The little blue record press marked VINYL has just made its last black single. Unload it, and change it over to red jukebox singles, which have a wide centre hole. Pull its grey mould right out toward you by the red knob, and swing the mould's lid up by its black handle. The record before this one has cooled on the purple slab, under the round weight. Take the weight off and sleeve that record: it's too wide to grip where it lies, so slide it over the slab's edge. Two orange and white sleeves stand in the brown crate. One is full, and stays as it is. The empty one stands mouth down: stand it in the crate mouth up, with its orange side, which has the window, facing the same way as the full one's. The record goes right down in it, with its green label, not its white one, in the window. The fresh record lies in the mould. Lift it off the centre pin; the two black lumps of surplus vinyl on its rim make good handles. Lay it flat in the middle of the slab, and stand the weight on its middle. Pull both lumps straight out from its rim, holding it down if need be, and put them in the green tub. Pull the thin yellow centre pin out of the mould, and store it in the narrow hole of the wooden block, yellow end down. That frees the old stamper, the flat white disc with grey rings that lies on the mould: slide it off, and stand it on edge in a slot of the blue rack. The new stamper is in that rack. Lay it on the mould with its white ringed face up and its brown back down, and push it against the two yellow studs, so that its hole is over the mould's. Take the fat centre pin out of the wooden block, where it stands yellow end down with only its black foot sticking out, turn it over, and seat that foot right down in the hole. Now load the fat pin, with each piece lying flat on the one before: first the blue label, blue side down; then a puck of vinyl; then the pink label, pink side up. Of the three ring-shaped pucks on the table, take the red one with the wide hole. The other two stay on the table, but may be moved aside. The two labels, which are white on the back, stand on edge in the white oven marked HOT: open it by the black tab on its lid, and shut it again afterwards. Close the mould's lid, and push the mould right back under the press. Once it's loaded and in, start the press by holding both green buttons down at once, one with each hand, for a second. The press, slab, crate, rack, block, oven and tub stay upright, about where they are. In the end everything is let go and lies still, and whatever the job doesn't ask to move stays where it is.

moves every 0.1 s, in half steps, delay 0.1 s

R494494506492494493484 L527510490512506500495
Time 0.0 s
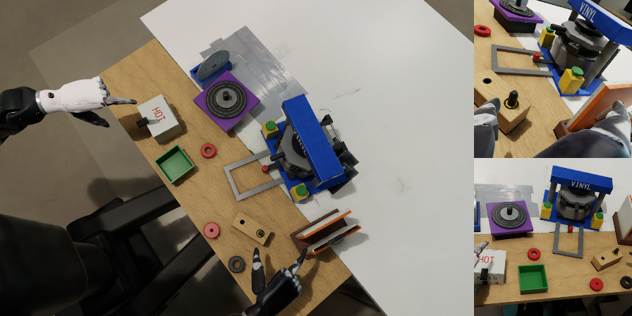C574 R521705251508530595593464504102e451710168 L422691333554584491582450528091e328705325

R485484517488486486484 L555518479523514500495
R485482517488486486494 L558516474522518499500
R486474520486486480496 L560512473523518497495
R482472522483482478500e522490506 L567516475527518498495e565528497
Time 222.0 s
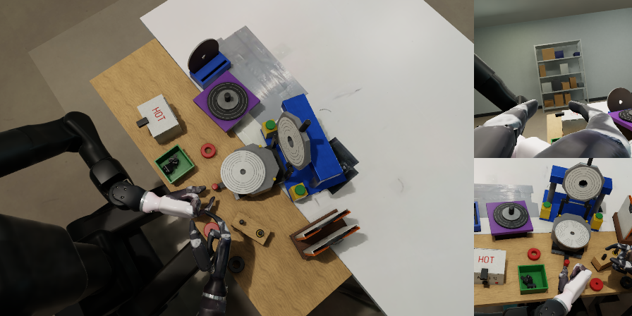C574 R475686268445470578580510560031e472687158 L476724288573526563565500424029e385708329

R509492505501488479500
R510492503501498491500
R504494500
hold
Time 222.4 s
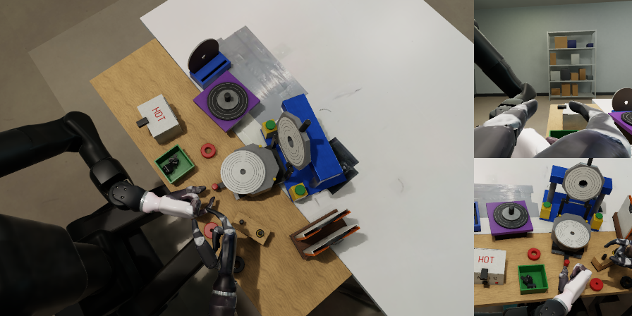C574 R476686269439475575577503564031e475686160 L476724288573526563565500424029e386708329

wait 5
R501502503500490488505
R500502504498480476505
R505500508495478469505
R505496508496478467500
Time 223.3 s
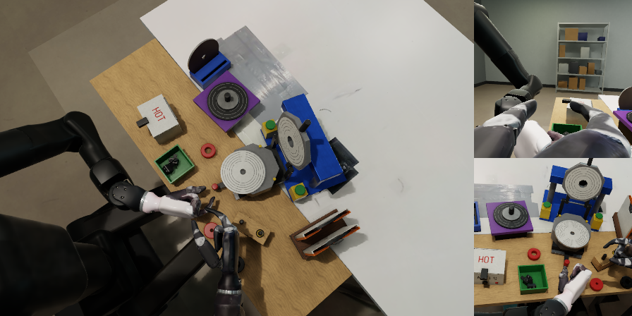C574 R475687269429485568570494572033e478683162 L476724288573526563565500424029e386708329

R504496509496478467505e521492531
R504496509494478466500e517496534
R504494512495478469505
R500496512494478471500
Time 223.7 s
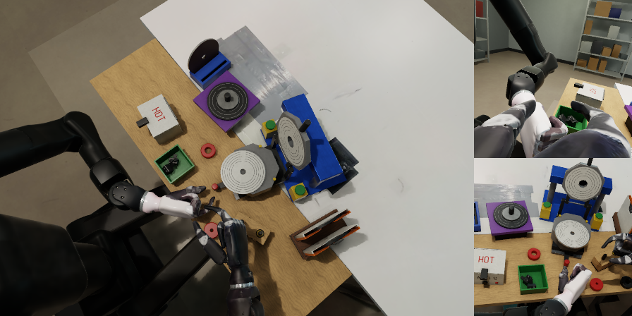C574 R475688270417506556555484582035e482680167 L476724288573526563565500424029e386708329

R502492513493478468505
R499492513493478468500
R499492513492478467505e520484540
R498492511492478467500e518486541
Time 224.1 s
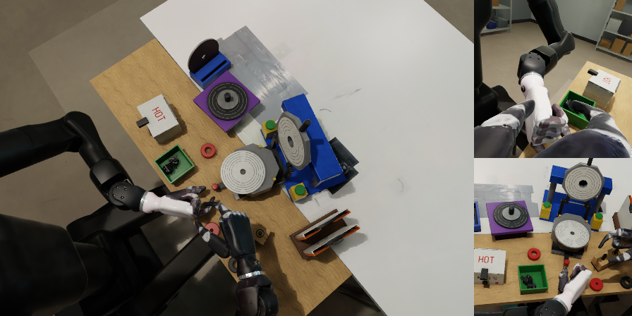C574 R475689270414529542537480591038e487675173 L476724288573526563565500424029e386708329

R497490512492480470505
R497492512491480469500
R498490511490480466505
R498492511490480466500
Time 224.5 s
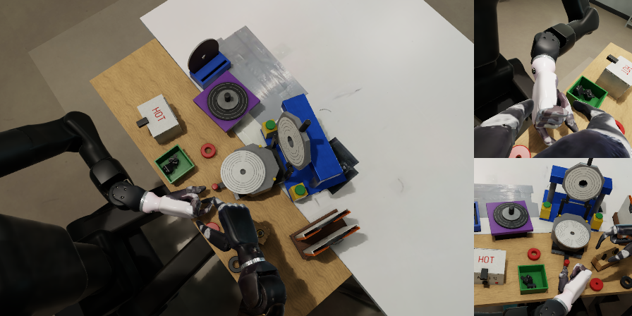C574 R475689272418550528521480596040e490671180 L476724288573526563565500424029e386708329

R499494513490480466505e517476543
R498498515490480466500e513482545
R497500521493480468505
R499504521493480468500
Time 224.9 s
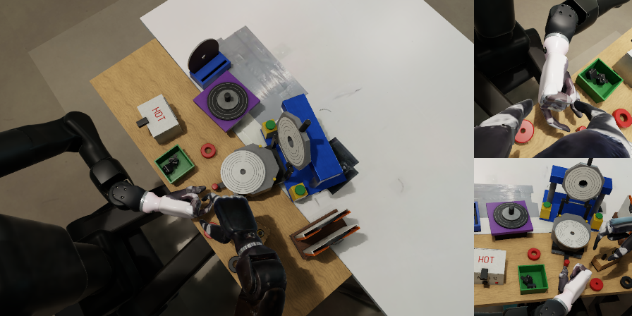C574 R477690273430570514505485599042e493666187 L476724288573526563565500424029e386708329

R501508522492480467500
R503510523490480466500
R504510524492480467500
R504512524493482465500
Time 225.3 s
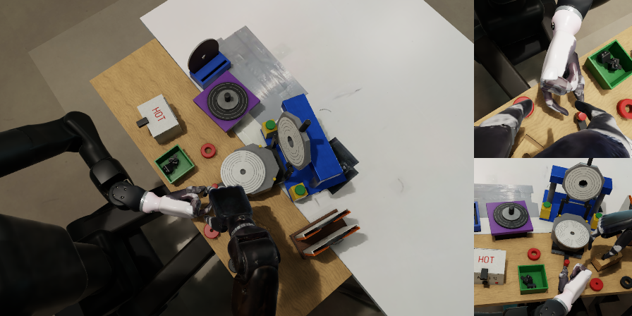C574 R478694276447585501489492599042e495661194 L476724288573526563565500424029e386708329

R504514524493484465500
R503516523493484465500
R503514523496484465500
R503516523496484465500e503470534
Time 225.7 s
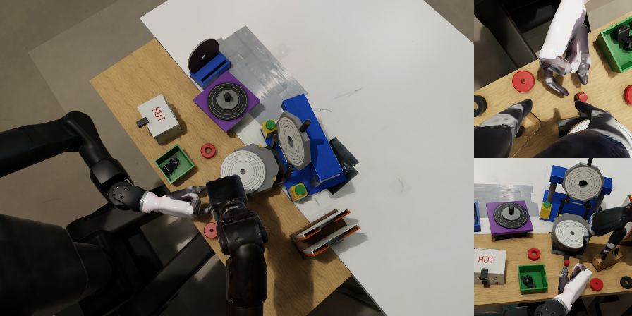C574 R481698280471595493480501598042e496657201 L476724288573526563565500424029e386708329

R503518523495486462500e503468534
R508516526497488459500
R505514526500490465500
R499516521500492472500
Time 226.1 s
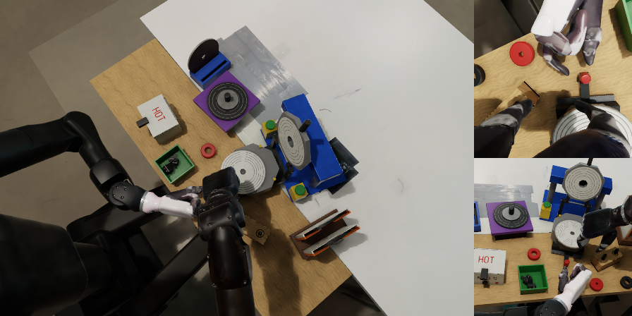C574 R485702283499599489474510596042e496654207 L476724288573526563565500424030e386708329

R498516515499494478500e497488524
R492510509499496490500e500484516
R498504511499498490500
R502504513501498487500
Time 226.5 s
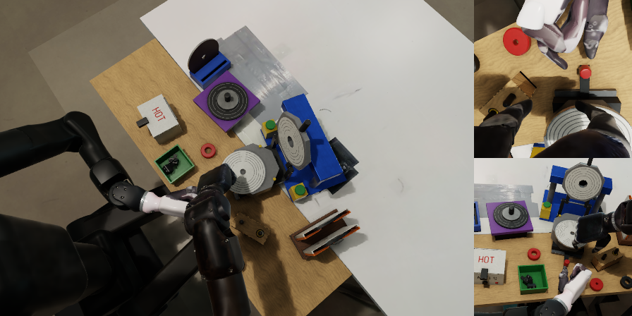C574 R485705285510599488474514596043e496652210 L476724288573526563565500424030e386708329

R500508512499498486500
R498512511499498486500
R498512511501498487500
R494508506500498493500
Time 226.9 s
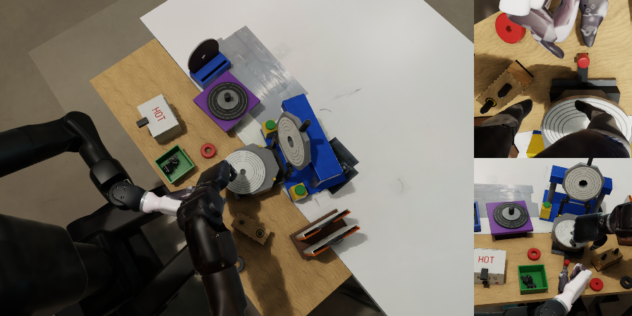C574 R487706287521597489475516595043e495652213 L476724288573526563565500424030e386708329

R492504502e499494506
R496502500
hold
R496498502
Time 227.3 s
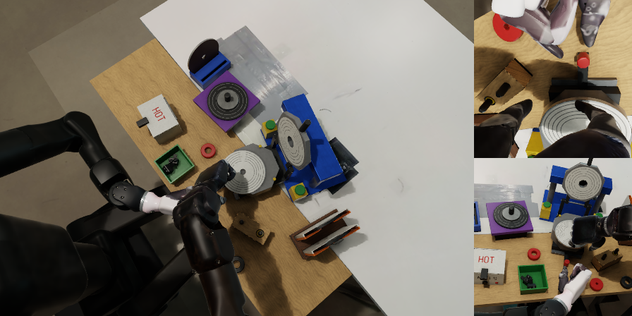C574 R486707287523597489475517595043e495652213 L476724288573526563565500424030e386708329

R495500501
hold
hold
R499508502 L508504507
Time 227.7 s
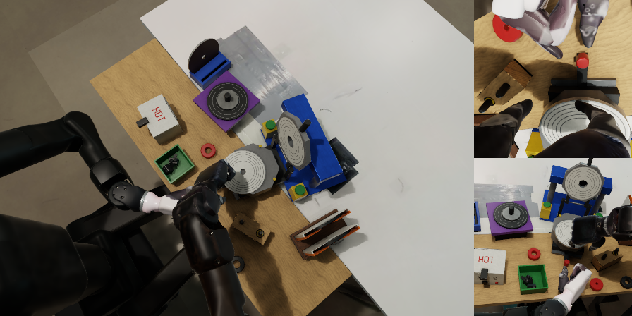C574 R486707287522597489475517595043e495652214 L476724288573526563565500424030e386708329

R499514502 L515506514
R500516500 L515504514
R501516498 L513502513
R503516499 L512502512
